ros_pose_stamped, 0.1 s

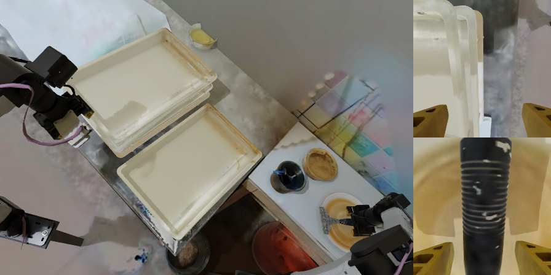R 306 -722 22, 5 -23 -97, -97 -24 1, 52. L 275 295 235, 19 -20 -96, -83 50 -27, 61. Camera 0 1 884, 48 -8 -87, 23 -95 22
right_pose: {position: {x: 0.3061, y: -0.7217, z: 0.0217}, orientation: {x: 0.783, y: -0.611, z: 0.091, w: 0.077}}
right_gripper: {position: 0.0519}
left_pose: {position: {x: 0.2754, y: 0.2955, z: 0.2351}, orientation: {x: -0.483, y: 0.864, z: -0.135, w: 0.035}}
left_gripper: {position: 0.0612}

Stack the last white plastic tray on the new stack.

right_pose: {position: {x: 0.3099, y: -0.7160, z: 0.0365}, orientation: {x: 0.780, y: -0.615, z: 0.095, w: 0.066}}
right_gripper: {position: 0.0520}
left_pose: {position: {x: 0.2791, y: 0.2929, z: 0.2336}, orientation: {x: -0.489, y: 0.860, z: -0.136, w: 0.054}}
left_gripper: {position: 0.0618}
